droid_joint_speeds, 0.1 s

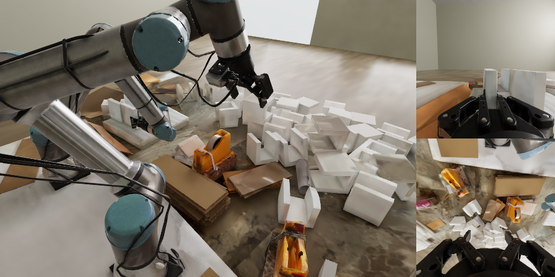R joints 45 -127 111 -95 -71 -42, 373 -364 485, 48 -1 -88, -1 100 -2, 87. L joints 58 -52 114 -66 -36 3, 437 442 115, -5 100 -4, 100 5 1, 21. Camera -148 -710 754, 61 59 -54, 70 -72 0

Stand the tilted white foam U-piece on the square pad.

[0.00, 0.00, 0.00, 0.00, 0.00, 0.00, 0.00, 0.00, 0.00, 0.00, 0.00, 0.00, 0.00, 1.00]
